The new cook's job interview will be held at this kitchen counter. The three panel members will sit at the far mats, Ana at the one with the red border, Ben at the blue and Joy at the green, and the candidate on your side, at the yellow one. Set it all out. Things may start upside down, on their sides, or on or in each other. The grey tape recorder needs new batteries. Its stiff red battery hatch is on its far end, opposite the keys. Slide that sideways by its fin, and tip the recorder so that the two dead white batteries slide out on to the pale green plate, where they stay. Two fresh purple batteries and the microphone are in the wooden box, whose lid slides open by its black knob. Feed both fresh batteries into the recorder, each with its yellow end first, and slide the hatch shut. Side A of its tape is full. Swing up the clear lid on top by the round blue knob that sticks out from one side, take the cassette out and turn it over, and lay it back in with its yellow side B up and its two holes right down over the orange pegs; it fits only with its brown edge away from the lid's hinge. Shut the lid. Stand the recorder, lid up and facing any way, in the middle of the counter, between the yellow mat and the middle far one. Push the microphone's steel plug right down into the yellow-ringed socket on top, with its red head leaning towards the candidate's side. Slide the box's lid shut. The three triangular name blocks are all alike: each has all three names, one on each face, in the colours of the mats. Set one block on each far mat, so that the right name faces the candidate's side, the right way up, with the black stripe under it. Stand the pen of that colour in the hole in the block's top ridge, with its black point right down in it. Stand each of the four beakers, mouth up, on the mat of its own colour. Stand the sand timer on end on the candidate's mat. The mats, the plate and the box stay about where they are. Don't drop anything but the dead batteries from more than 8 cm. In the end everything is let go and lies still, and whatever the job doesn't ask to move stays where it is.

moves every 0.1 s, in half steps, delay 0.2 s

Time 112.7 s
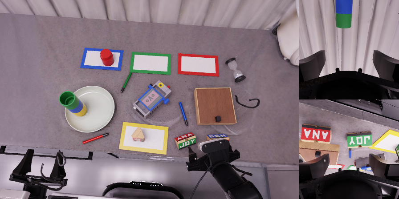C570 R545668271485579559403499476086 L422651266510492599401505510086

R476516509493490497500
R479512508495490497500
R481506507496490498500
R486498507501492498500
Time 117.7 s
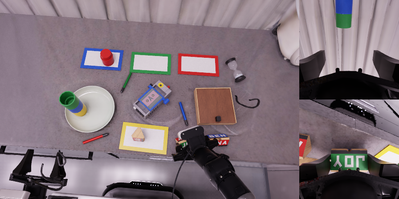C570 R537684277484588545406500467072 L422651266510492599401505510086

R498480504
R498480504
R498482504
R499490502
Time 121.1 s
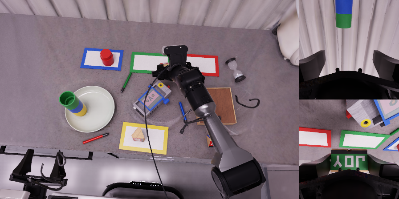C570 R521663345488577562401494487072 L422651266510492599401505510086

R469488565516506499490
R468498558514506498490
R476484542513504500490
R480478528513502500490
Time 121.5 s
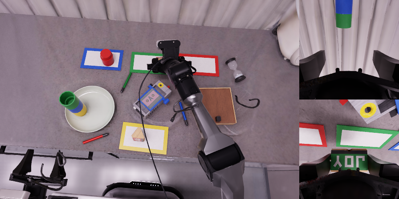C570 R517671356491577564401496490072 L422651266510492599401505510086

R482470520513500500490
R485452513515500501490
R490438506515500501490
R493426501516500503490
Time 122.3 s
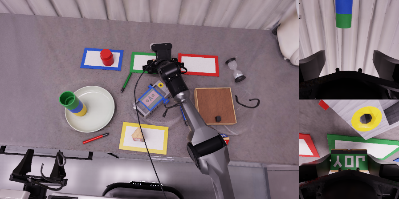C570 R514682361493578562400499491072 L422651266510492599401505510086

R497440501513500502490
R496474503508500502490
R498510504
R498536504498500499490
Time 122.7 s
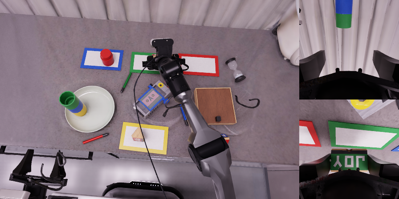C570 R513673361493574567400498491072 L422651266510492599401505510086

R498550504
R498552504495500497490
R498558504495500497490
R498552504495498497490
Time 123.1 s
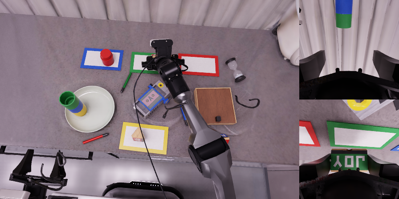C570 R513674361493574567400498492072 L422651266510492599401505510086

R499552502495498497490
R499554502493498497490
R499552502493500497490
R499546502495500497490
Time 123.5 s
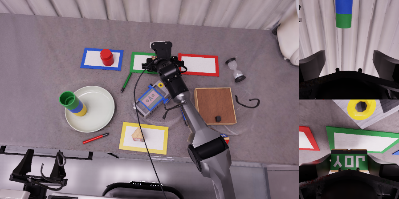C570 R513678361493575566400499492072 L422651266510492599401505510086

R499542502
R499536502
R499538502
R500538500
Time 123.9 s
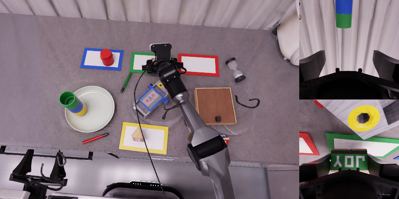C570 R513682361494576565400499492072 L422651266510492599401505510086

R500538500
R501538498495498497490
R501532498
R498528499
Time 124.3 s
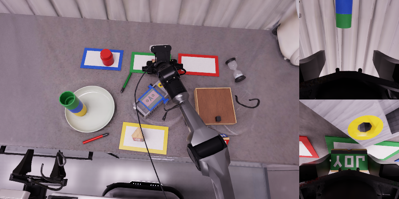C570 R513684361494576565400499492072 L422651266510492599401505510086

R498528499
R498528499
R498528499
R498522499
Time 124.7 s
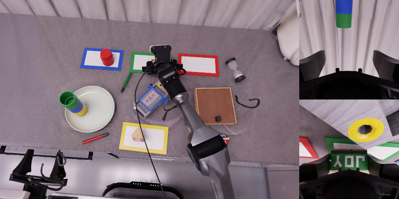C570 R513684361494576565400499492072 L422651266510492599401505510086

R498512499
R500512500
R500510500
R498510499
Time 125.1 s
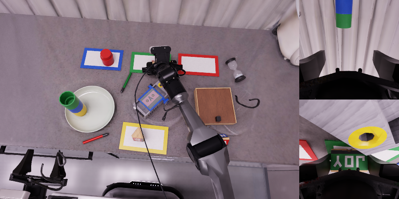C570 R513686361495576564400500492072 L422651266510492599401505510086

R499510497
R501510498
R501508498
R501508498
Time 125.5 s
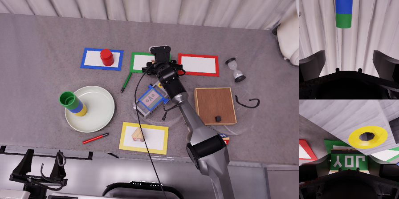C570 R513686362494576565400500491072 L422651266510492599401505510086

R501508498
R501508498
R501506498
R501506498
R501506498
R501506498
R501506498
R501504498
R501504498
R501506498
R501504498
R501504498
R501504498
R501504498
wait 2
R501504498500500500514 L498500504490500502500
R501504498500500500514 L499500506481500502500
R501504498500500500512 L497492516470498503500
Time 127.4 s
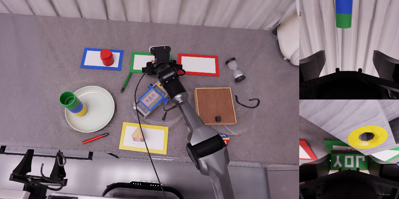C570 R513686362494576565400500491072 L422652266510493599401505510086

R499490502 L497468521465498503500
R499490502 L497454530462498506500
R499490502 L496454536457498506500
R502484496 L497460543455498505500
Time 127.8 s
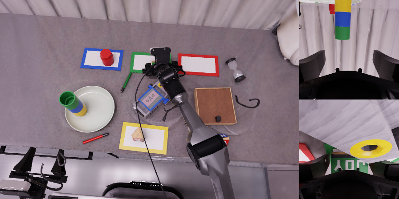C570 R513688361494577564400500491084 L421654269509512599400505508086

R503478493500502500500 L498464546455498505500
R502472486 L505456555463502509500
R505466480 L513446566471506510500
R505456476 L519442576490510506500
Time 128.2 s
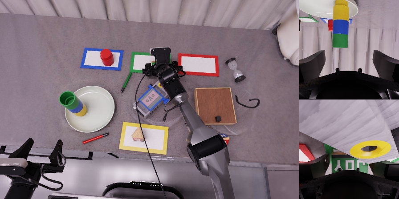C570 R513688361494577564400500491084 L421651275507539592400504506086

R501446479504500502500 L520442580507512499500
R499436484507500503500 L522444584518514495500
R499436493510500502500 L516444565520510494500
R497430496517502510500 L515438567523506493500
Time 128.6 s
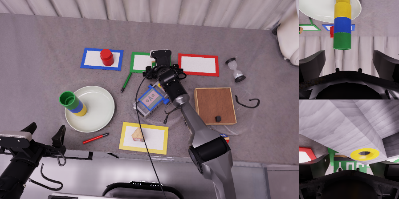C570 R514687356495579561400500492084 L424648286510550586401502511086

R496428498524502516500 L516436574521504492500
R493426501527502517500 L516432583524504491500
R500414500532500522500 L524432584523504493500
R510408494534500523500 L532432582522504495500
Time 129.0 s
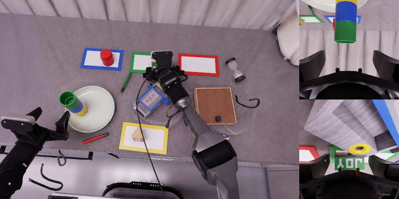C570 R514684354493577563400497492084 L427645298515545588401504515086

R516402490535500525500 L539428581522502495500
R515416501528502520500 L530436554520502496500
R523416502528502520500 L534438549520502494500
R528416498528502520500 L541436553520502494500
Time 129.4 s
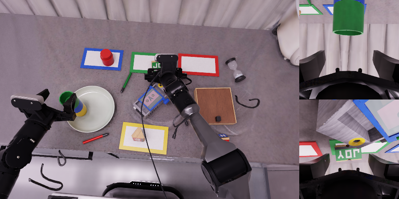C570 R515676350486569571401488492084 L431643311517541590402504517086

R532410493531502524500 L552432567522504495500
R525418499528502520500 L540432550521502497500
R525416499530500521500 L540434550522500495500
R529414496529500523500 L545434555524498496500
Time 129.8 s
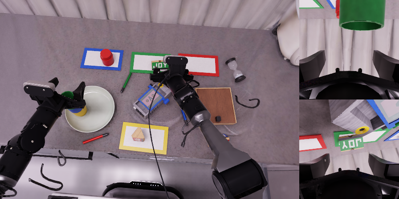C570 R519670347482561577402480493084 L437643321518537591402504518086

R534410494532500526500 L551434564527498495500
R527420499527500522500 L539432545524498496500
R526420497528502524500 L534440545522494495500
R529418494529502527500 L536444550523490493500
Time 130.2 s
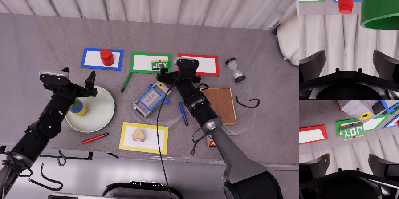C570 R524662345478551583404473491084 L444644331517533593401503517086

R536412490533502529500 L540450561525488494500
R540410490533502529500 L535466557523484493500
R538414489531502528500 L530476549520482494500
R538418489530502525500 L523480544517478492500
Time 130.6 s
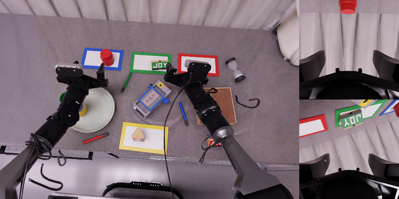C570 R529655342474539588407464489084 L450649341511531595401503510086

R526432497525502521500 L517458530517484492500
R523440498523500517500 L513458528517486492495
R522444500522502515500 L514462531516486494495
R525446499521502517500 L517470535514484493500
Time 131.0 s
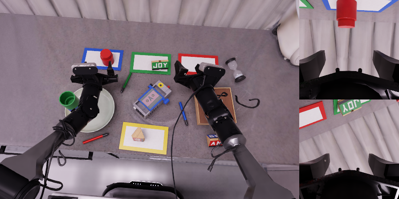C570 R535648339473528592411456487084 L452661348498532595400503497085

R522448500520502514500 L519462529514488493500
R521452503516502512500 L518450526514490493500
R517458506515502510500 L517436524516494494500
R514462507514502509500 L517430524516496494500
